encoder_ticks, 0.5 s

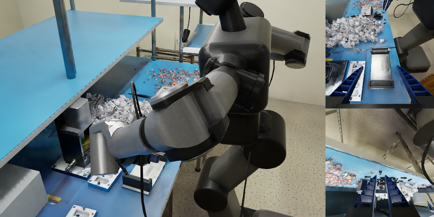R joints 58 -28 -29 -142 105 -58 -140, 148 -319 32, 46 26 -85, -49 87 0, 24. L joints -21 104 -47 -111 -29 -54 23, 239 240 111, -5 -74 -67, -100 7 -1, 102. Camera -49 917 755, 26 -81 -54, -95 -30 0
2704,1729,1715,437,3242,1383,455,24,1813,3229,1518,789,1716,1438,2308,102

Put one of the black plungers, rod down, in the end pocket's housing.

2704,1723,1724,445,3245,1390,450,20,1813,3229,1518,787,1716,1438,2308,102
